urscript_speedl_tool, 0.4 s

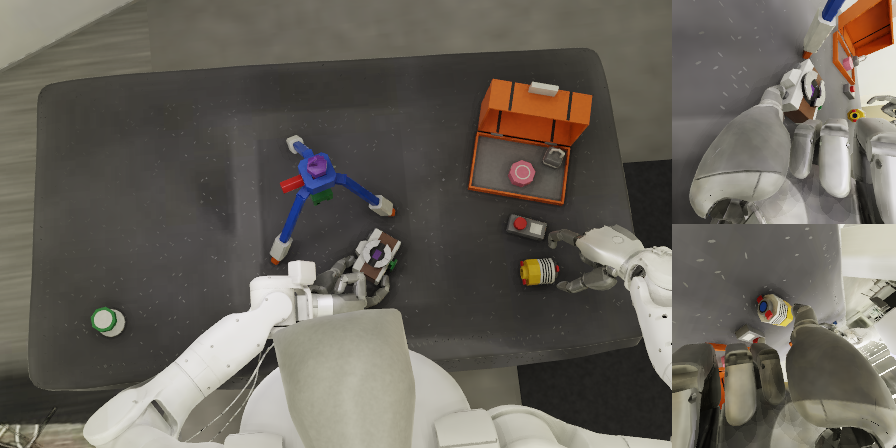R 425 1475 289, -38 92 -11, 11 -8 -99, 67, tips -57 -59 199, -53 -136 198, -23 -77 97, -4 -81 91, 15 -88 82. L 57 1511 292, 49 31 82, 86 -2 -51, 59, tips -51 65 200, -50 137 199, -21 75 100, -1 76 94, 18 83 84. Camera 1538, 0 97 24, 100 0 0

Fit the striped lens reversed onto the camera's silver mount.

speedl(in_tool([0.003, -0.002, 0.006, -0.01, 0.03, -0.03]), a=5) # right
rq_move(70) # right
set_thumb([0.000, 0.000, 0.000]) # right
set_index([0.000, 0.000, 0.000]) # right
set_middle([0.000, 0.000, 0.000]) # right
set_ring([0.000, 0.000, 0.000]) # right
set_little([0.000, 0.000, 0.000]) # right
speedl(in_tool([0.000, 0.000, 0.000, 0.00, 0.00, 0.00]), a=5) # left
rq_move(144) # left
set_thumb([0.000, 0.000, 0.000]) # left
set_index([0.000, 0.000, 0.000]) # left
set_middle([0.000, 0.000, 0.000]) # left
set_ring([0.000, 0.000, 0.000]) # left
set_little([0.000, 0.000, 0.000]) # left
